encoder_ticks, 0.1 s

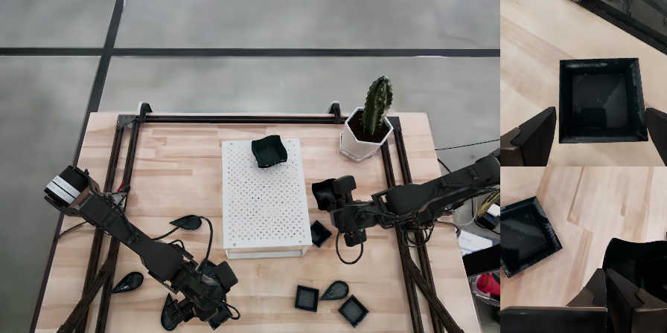R joints 15 64 31 -30 26 -13, 11 -206 92, 33 51 -80, 84 24 49, 0. L joints -33 104 66 -27 6 20, -252 123 81, -34 -32 -88, -57 82 -8, 60. Camera -305 24 1040, 43 0 -90, 1 -100 0
2221,2775,2398,1704,2347,1896,0,1667,3228,2798,1744,2117,2279,60

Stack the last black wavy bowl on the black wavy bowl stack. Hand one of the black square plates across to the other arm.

2236,2773,2425,1668,2378,1912,0,1676,3215,2816,1715,2105,2277,49
